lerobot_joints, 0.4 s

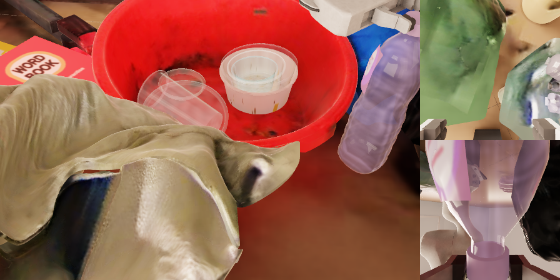R joints -33 29 1 -108 -18 51 31, 264 -700 402, -94 33 -6, -33 -94 -3, 33. L joints 1 -39 1 -158 -1 121 45, 337 454 464, 4 -2 -100, 2 -100 3, 77. Camera 153 -4 781, 38 -63 -68, -85 -53 1
{"right_j1.pos": -33.4, "right_j2.pos": 28.7, "right_j3.pos": 0.5, "right_j4.pos": -107.5, "right_j5.pos": -17.7, "right_j6.pos": 51.1, "right_j7.pos": 31.1, "right_grip.pos": 43, "left_j1.pos": 0.5, "left_j2.pos": -39.0, "left_j3.pos": 0.7, "left_j4.pos": -157.9, "left_j5.pos": -1.0, "left_j6.pos": 121.1, "left_j7.pos": 45.3, "left_grip.pos": 99}

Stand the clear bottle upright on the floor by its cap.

{"right_j1.pos": -33.0, "right_j2.pos": 37.1, "right_j3.pos": -0.4, "right_j4.pos": -104.6, "right_j5.pos": -18.7, "right_j6.pos": 53.3, "right_j7.pos": 33.6, "right_grip.pos": 36, "left_j1.pos": 0.5, "left_j2.pos": -39.0, "left_j3.pos": 0.7, "left_j4.pos": -157.9, "left_j5.pos": -1.0, "left_j6.pos": 121.1, "left_j7.pos": 45.3, "left_grip.pos": 100}
